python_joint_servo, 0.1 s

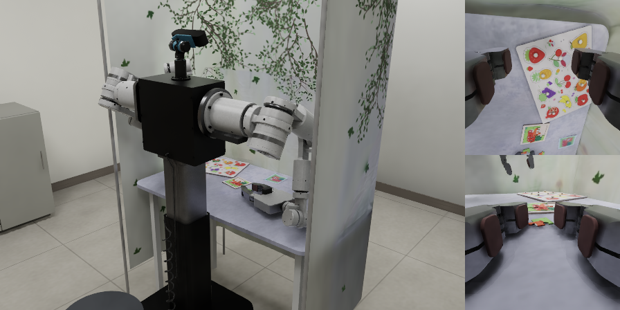R joints -30 93 77 84 115 105 162, 405 -5 20, 33 94 -9, 94 -34 -3, 44. L joints 31 108 66 107 -136 135 -49, 442 434 117, 26 0 -97, 96 -3 26, 102. Camera -1083 -1141 869, 72 60 -34, 64 -77 0
right.servo_j([-0.525, 1.631, 1.338, 1.467, 2.011, 1.831, 2.833])
right.gripper.move(0.044)
left.servo_j([0.544, 1.892, 1.148, 1.868, -2.373, 2.365, -0.861])
left.gripper.move(0.102)

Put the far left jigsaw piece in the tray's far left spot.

right.servo_j([-0.487, 1.633, 1.356, 1.509, 2.001, 1.821, 2.822])
right.gripper.move(0.045)
